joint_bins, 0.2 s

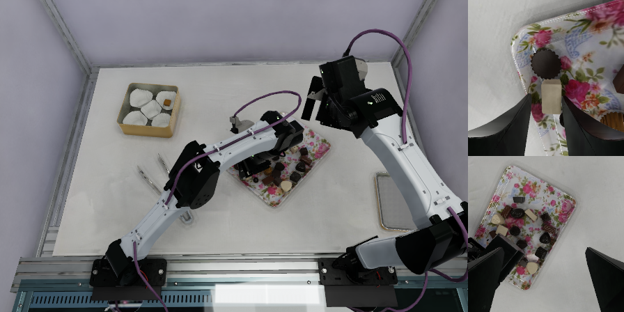R joints 22 79 86 -57 20 31, 327 -216 258, 68 -9 -72, -24 -96 -10, 87. L joints -54 146 131 -91 -25 -87, 286 -13 26, 21 45 -87, 53 -80 -29, 32. Camera -171 0 948, 49 2 -87, 0 -100 -2

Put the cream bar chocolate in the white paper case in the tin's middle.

128 128 128 128 128 128 255 128 128 128 128 128 128 96
